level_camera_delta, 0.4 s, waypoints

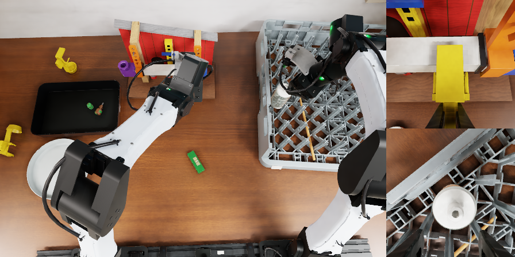R 291 646 382, -24 94 23, 67 -1 74, 46. L -24 674 406, 1 75 67, 100 0 -1, 10. Camera 792, 0 93 36, 100 0 0

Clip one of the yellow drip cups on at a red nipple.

R500500500500500500501 L499509510498500501490
